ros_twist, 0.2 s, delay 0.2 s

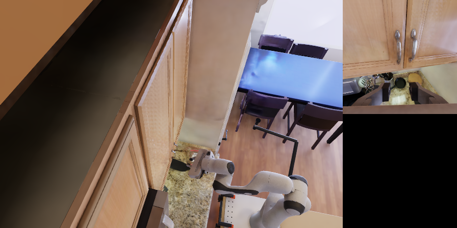R 588 -78 585, 85 -15 -50, -17 -98 0, 31. Camera 512 644 2039, 16 -58 -80, -96 -26 0

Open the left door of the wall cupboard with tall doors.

twist: {linear: {x: 0.110, y: -0.019, z: 0.023}, angular: {x: 0.00, y: 0.00, z: 0.00}}
gripper: {position: 0.034}
